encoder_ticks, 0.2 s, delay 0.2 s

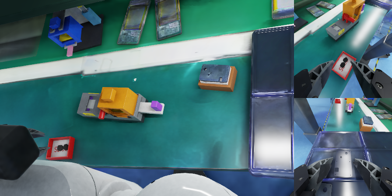R joints -27 0 -12 -96 35 -25 53, 264 -304 46, 2 70 -71, 100 2 5, 60. L joints 28 35 17 -112 -42 -10 -41, 173 411 80, 38 -45 -81, -77 -64 0, 45. Camera 19 -339 817, 32 48 -82, 17 -88 -45
1741,2044,1917,953,2443,1761,2653,60,2368,2448,2244,773,1569,1929,1578,45

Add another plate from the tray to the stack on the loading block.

1735,2033,1911,965,2440,1754,2644,57,2368,2448,2244,773,1569,1929,1578,46
